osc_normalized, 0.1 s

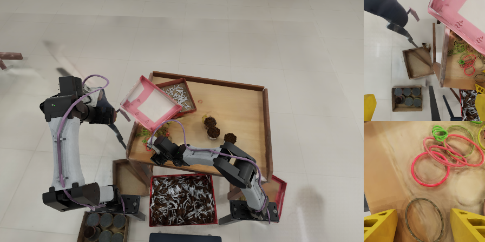R 245 151 13, 32 55 -77, 87 -50 0, 50. L 276 358 296, 45 -1 -89, -1 -100 1, 94. Camera -121 27 957, 51 1 -86, 5 -100 2

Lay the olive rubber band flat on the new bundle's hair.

[0.003, 0.000, 0.000, 0.000, 0.000, 0.000, -0.06, 0.000, 0.000, 0.000, 0.000, 0.000, 0.000, -1.00]
